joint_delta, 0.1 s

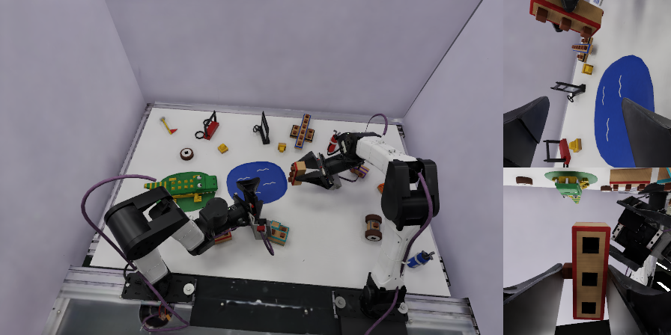R joints 8 121 88 -61 -59 84, 355 -87 151, -16 84 -51, -98 -19 0, 42. L joints -46 97 16 76 7 65, 283 35 126, 62 -78 -10, -39 -20 -90, 85. Camera -135 50 882, 56 2 -83, 7 -100 3

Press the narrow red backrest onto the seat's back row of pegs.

R500500500500500500458 L555553544582681602501
